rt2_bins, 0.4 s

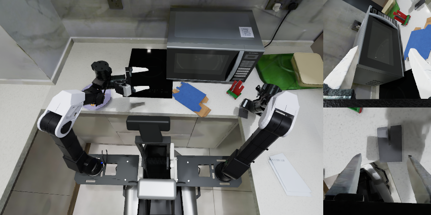R 321 -469 72, 43 -5 -90, -42 -90 -15, 71. L 329 67 294, 23 -97 -12, -47 0 -88, 77. Camera -147 -36 888, 49 3 -87, 4 -100 -2

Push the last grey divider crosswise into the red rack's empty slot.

0 119 129 122 100 122 150 74 128 128 128 128 128 128 60
